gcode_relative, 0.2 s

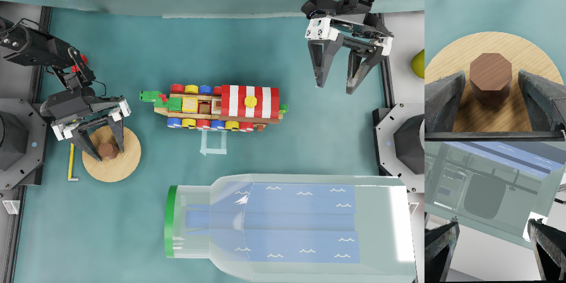R 88 -223 180, -88 18 -44, -2 -93 -36, 60. L -17 225 41, -81 -32 -50, -37 93 1, 46. Camera -126 4 667, 21 -1 -98, 1 -100 1

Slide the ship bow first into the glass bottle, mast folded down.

T1 G91 G1 X0.0 Y0.0 Z0.0 A0.0 B0.0 C0.0 S60.4
T2 G91 G1 X15.8 Y4.7 Z11.7 A-0.3 B0.0 C-0.2 S46.2
